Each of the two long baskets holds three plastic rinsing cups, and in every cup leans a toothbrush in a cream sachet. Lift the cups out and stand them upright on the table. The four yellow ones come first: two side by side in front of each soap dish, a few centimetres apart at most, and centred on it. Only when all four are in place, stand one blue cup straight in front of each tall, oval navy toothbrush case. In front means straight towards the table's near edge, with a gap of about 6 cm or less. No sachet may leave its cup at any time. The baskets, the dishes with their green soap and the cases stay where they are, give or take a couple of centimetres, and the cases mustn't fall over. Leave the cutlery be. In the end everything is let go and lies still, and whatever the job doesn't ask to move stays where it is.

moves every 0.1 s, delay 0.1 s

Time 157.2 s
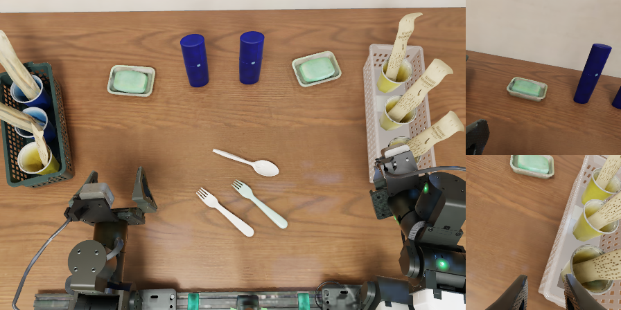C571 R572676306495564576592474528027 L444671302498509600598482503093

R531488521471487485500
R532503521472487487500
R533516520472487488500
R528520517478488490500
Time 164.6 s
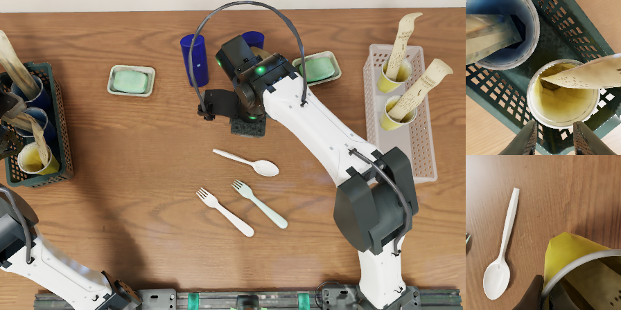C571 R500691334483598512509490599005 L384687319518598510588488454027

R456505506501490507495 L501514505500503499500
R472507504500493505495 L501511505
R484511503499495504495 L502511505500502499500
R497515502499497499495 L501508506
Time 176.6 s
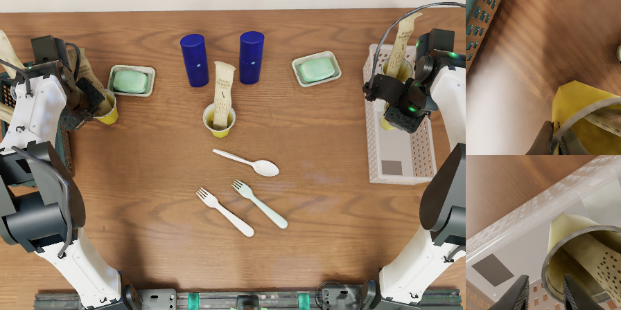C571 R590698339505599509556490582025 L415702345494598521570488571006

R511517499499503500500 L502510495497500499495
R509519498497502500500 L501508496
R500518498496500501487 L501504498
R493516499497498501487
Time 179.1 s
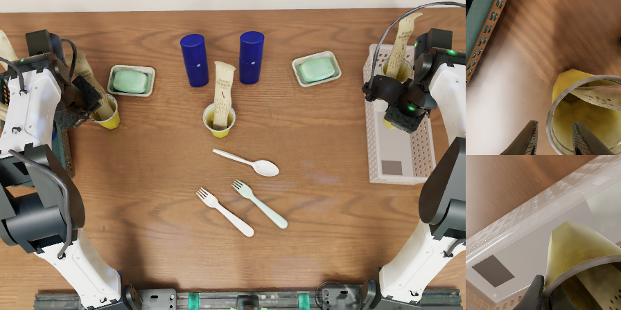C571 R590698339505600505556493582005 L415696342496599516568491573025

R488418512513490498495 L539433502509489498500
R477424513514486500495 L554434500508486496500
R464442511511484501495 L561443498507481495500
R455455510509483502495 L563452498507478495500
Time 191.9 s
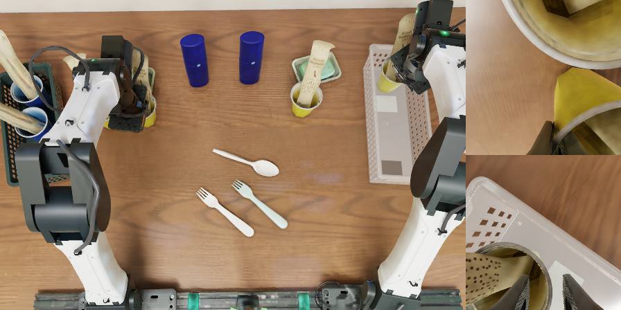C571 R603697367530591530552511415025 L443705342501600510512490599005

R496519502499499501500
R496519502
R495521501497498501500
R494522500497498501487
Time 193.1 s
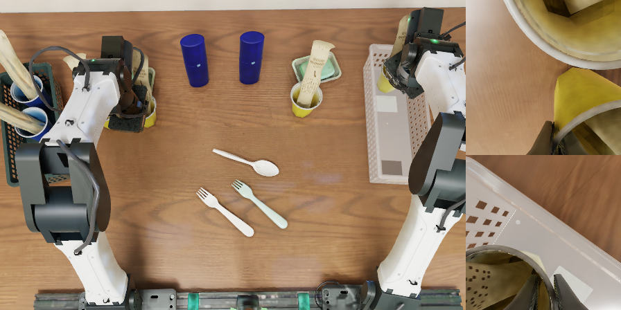C571 R602704368530591530553511416012 L443705341501600510512490599005

hold
hold
hold
hold
hold
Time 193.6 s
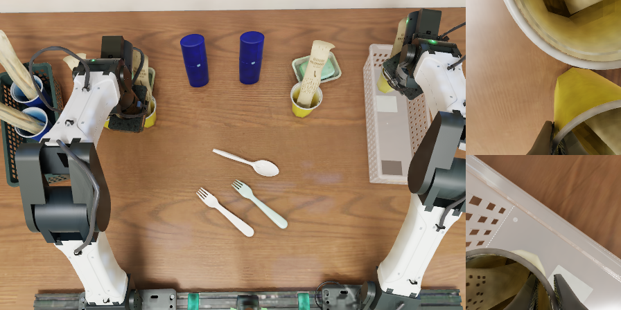C571 R602705368530591529553510416012 L443705341501600509512490599005

R500499502
R500498502
R500498502
R500498502
R501498502
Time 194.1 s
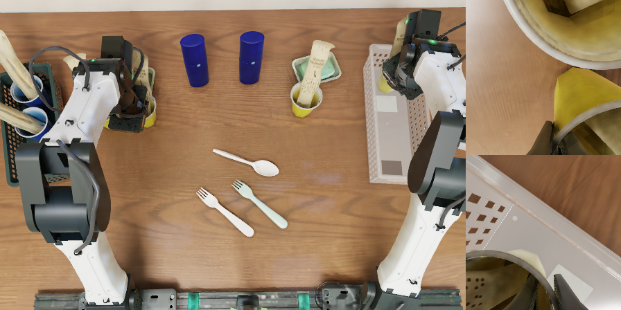C571 R602705368529591529553510416012 L443705341501600509512490599005

hold
hold
R500498500500500500495 L500494501502500500522
R500497500500500500495 L499488503504499500522
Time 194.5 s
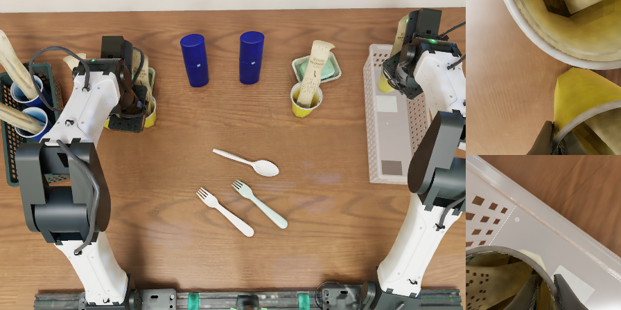C571 R602705368529591530553510416011 L443705341501600509512490599008

R501484505504500499500 L498485503504499500515
R503472510507500498500 L497483503504499500500
R503469509507500498492 L494473505506498500500
R503468506506501499492 L491463508507498500500
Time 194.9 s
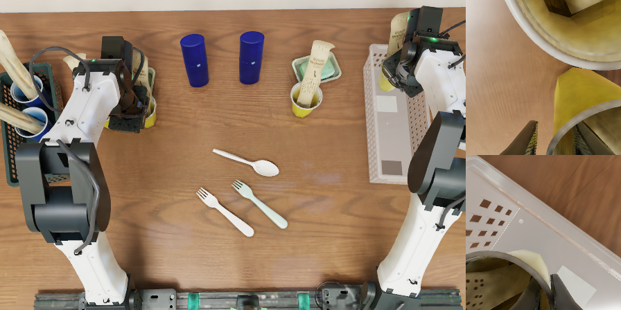C571 R602703369529590531554512416008 L443705341501600509512491599026

R501464501505502499493 L492448507508498500500
R501456502506503500493 L493435509509499500500
R500441499507504499493 L487433508511507502500
R499428497509505499493 L481439507512515503500
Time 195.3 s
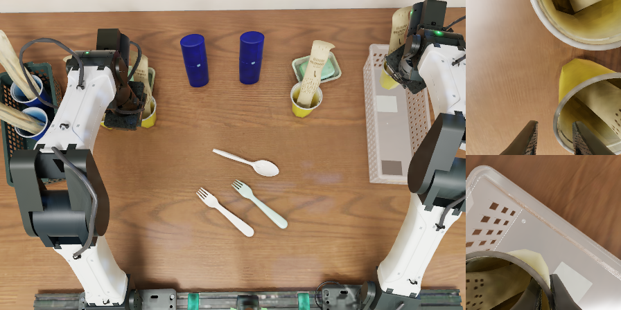C571 R602699369529591529554510416007 L443697340501600508512492599026

R494422492511506498493 L474446502511525506500
R490420489512508498493 L470449499511533508500
R482436482509509498493 L468451498511539510500
R478453478506510498493 L467451498510542511500
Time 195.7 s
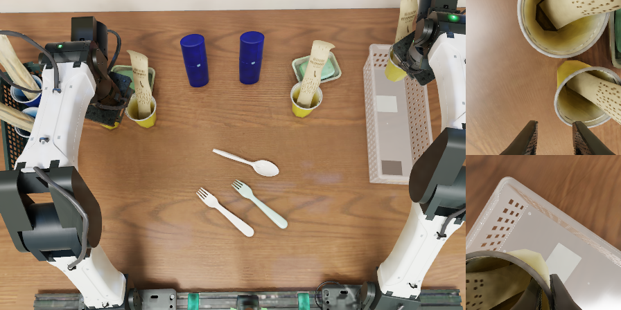C571 R598683365529591530551512415007 L436686339500599512534488593026

R470467476505511499493 L467453497510544511500
R465474475504512500493 L467456498510545511500
R461484475504513500493 L468462497508546511500
R461492477505514500493 L468466498507547512500
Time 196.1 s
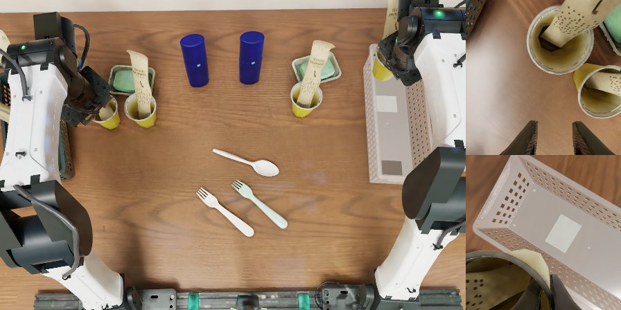C571 R586675359530591529546513412007 L426679336498599515569490571026

R467507479504515499493 L468474499506548511500
R472517480502515499493 L468480500504548510500
R481531483501515498493 L467481499503548510500
R486539486501514497493 L467483500503548510500
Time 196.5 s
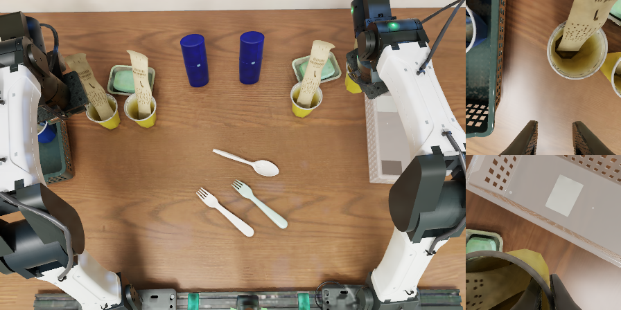C571 R571681354531592525539512409007 L417675334497599517594497534026

R494540487500513497493 L466490502502547511500
R500538488499511496493 L465494503502547511500
R505532490499509496493 L464499503501547511500
R506527491499508497493 L463502503500547511500
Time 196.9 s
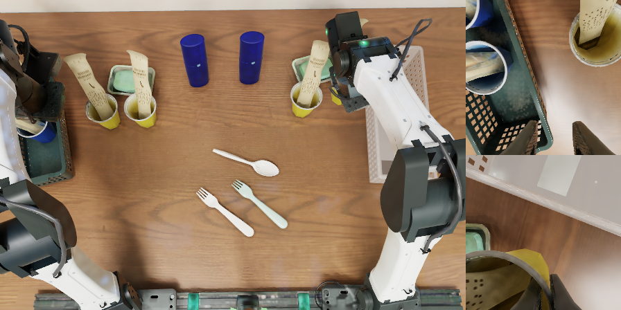C571 R567692352533592523531512406007 L406675333495598517599506491026

R506520493500506497493 L462505502498547511500
R506517494500505497493 L461507502497546511500
R506514493499501496493 L461509502497545510500
R506512493498499496493 L462510501498544510500
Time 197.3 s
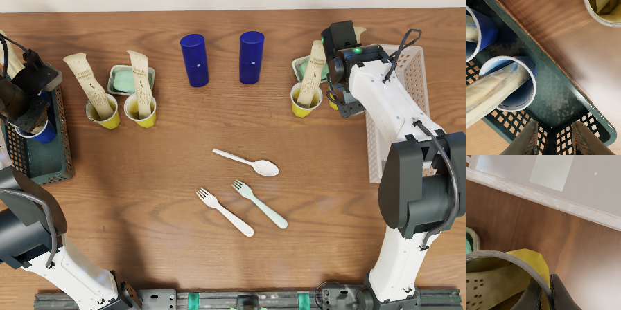C571 R567698352534592522528513405007 L396681332495599513585511449026

R506509493498499496493 L468511500498538508500
R506507494498499496493 L474511498497533506500
R506506493498500496493 L480513495497524503500
R506506493498500496493 L482515493497517502500
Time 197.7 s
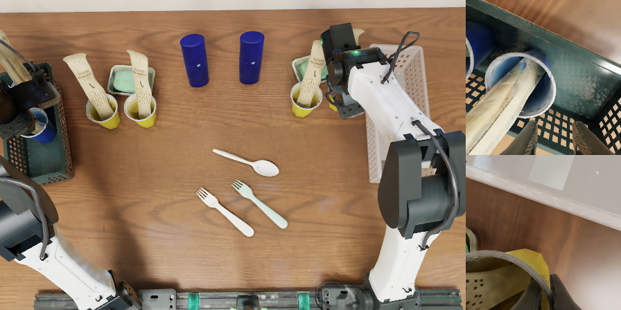C571 R567699352534591522529512405007 L388687331495599510561511421026

R506506493498501496493 L486512494499510501500
R506506493498501496493 L492512494499506501500
R505504495499501497493 L501509500499505500500
R504502497 L507506504500505500500
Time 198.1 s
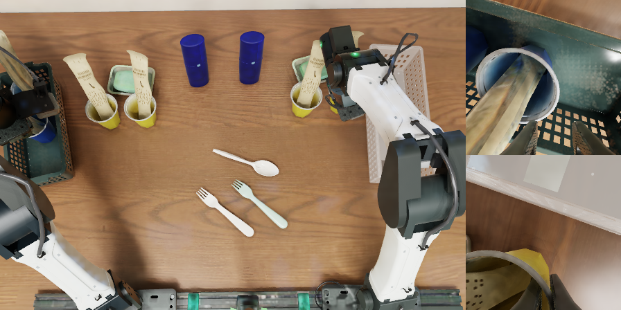C571 R568700350536591521529510405007 L385692330494599509551511415026

R502500499 L506503504500503500500
L505502503
L503500502
hold
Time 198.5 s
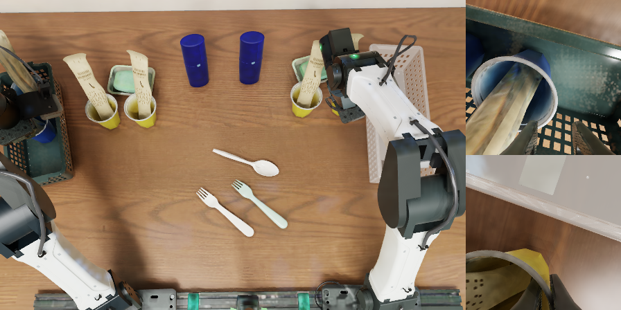C571 R568701350537591520529509405007 L386693330494599509550510414026

hold
R500503500 L501505501
R500506501 L502511501
R500509500 L502512501
R500511499 L502510500
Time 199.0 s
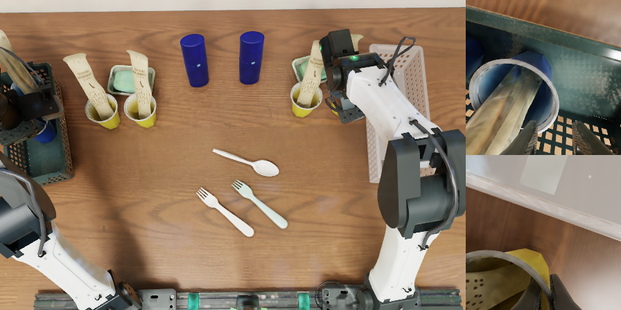C571 R568701350537590521529510405007 L386695331494599509549511414026

R500511498 L501505500
R500510498 L501502500
R500509499
R500508499
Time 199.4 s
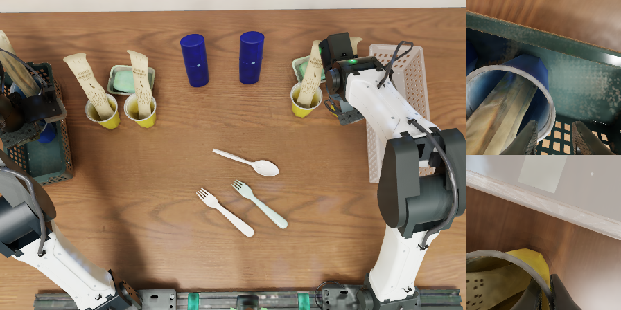C571 R568703350537590522529511405007 L387697330494600508549510414026

R500506499
R500505499
R500505499 L501506501
R500504499 L501511501
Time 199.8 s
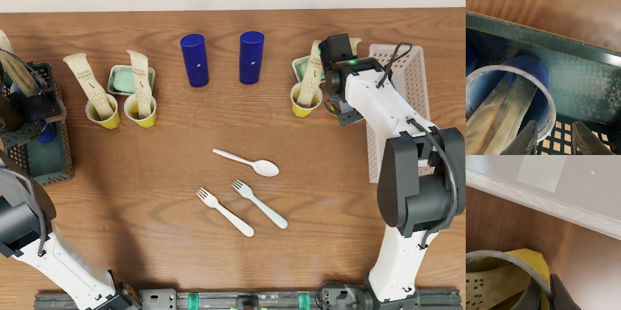C571 R568704350537590521529511405007 L387697331494599509549510414026

R500504499 L500516501
R500504499 L499518503
R500502500 L499517503
R500502500 L500514502
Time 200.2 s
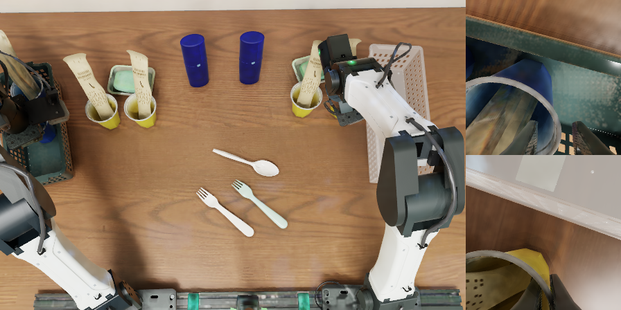C571 R568705350537590521529510405007 L386702332494599509549511414026

R500502500 L500509501500501499486
L500506501500501499486
L501503500500501499493
L501502500
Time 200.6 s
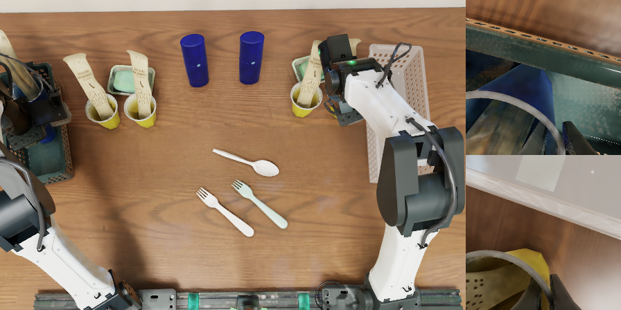C571 R568705350537590521529510405007 L386705332494599509549510413013

hold
hold
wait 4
R501495501501500500519
R502488502503501501519 L500499500
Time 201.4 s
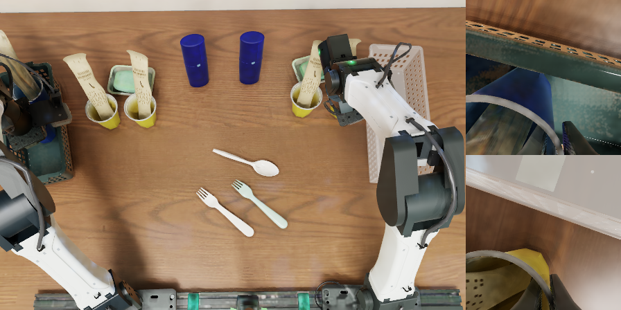C571 R568705350537590521529510405009 L386705332495599509548510413012

R504486502503501501515 L500498500500500500495
R505482502504501501500 L500498500500500500495
R505472505505501501500 L496486505503499502500
R505462508507501502500 L493475509506499504500
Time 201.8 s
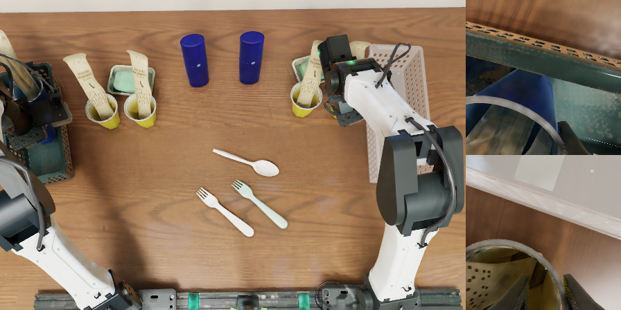C571 R569705350537591520529509405025 L386705332495599509548510413006

R504449505507501502500 L494470509506498504494
R503437503507501502500 L494465508506497503494
R505435493507500504500 L495452507506496504495
R507438488509500505500 L496442506507496504495
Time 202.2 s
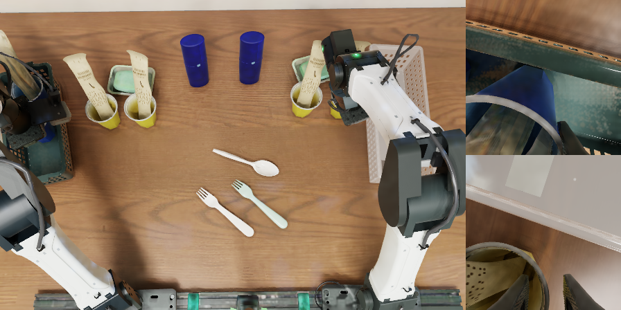C571 R570699347538591516528505404025 L386703332495600508548510413005

R518440475511501506500 L501426503508494505495
R528443463511502506500 L506414499510492507495
R529458458508501504500 L517413500511489507495
R523471460506499503500 L527419501510488507495
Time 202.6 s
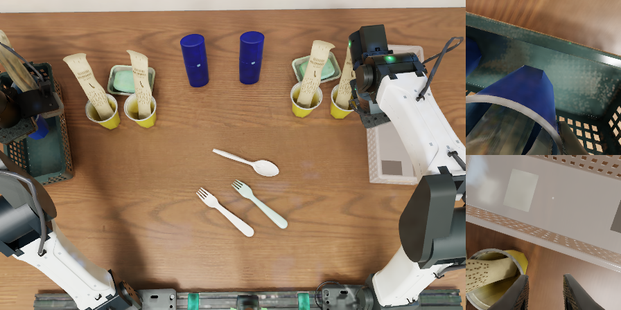C571 R577685339535591521524513404025 L389689330496600508552509415005

R509492470500495499500 L542436503508488505496
R501505480496492495500 L551449505506487504496
R498502490497493496500 L560465503503487503496
R500495495500495496500 L563475501501486502496
